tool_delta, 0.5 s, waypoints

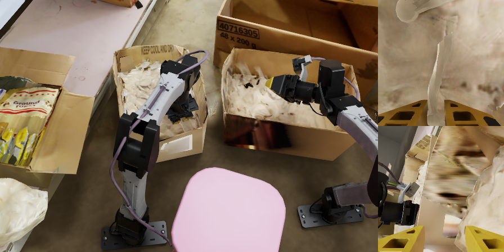R 254 895 688, -83 32 46, 48 83 29, 31. L -27 1006 636, -1 100 4, 93 -1 36, 11. Camera 1145, 0 86 52, 100 0 0

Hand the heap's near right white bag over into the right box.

R482425536523489490501 L513503424493522551497
